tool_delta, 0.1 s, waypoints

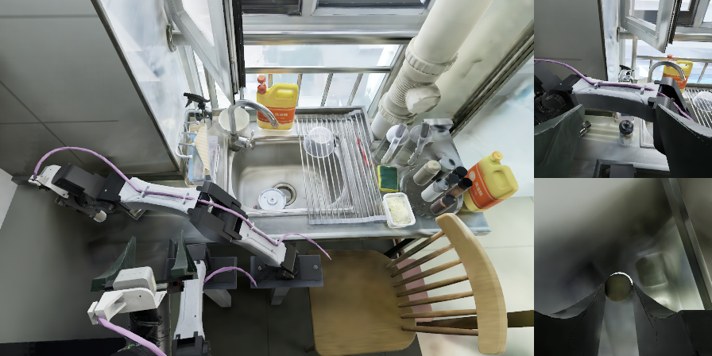R -503 782 335, -78 59 19, 23 0 97, 29. L -182 503 150, -13 -18 97, 99 0 14, 80. Camera 962, 2 88 48, 100 -2 0

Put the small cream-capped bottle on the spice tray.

R476521451490498507471 L500500500500498500491
